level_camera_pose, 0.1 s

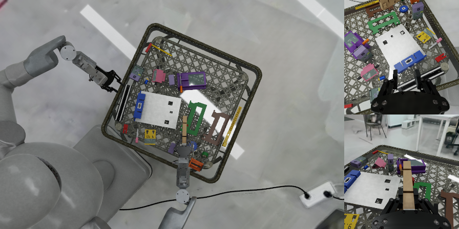R 54 1341 30, 4 17 98, 100 -5 -3, 18. L -237 1274 250, 66 62 -43, -64 15 -76, 32. Camera 1491, 0 99 10, 100 0 0
R513835258504517598600495497018 L441819313566562457436515424032

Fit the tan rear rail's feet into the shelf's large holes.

R510832262500514599600493501000 L445817312563563455432518429031
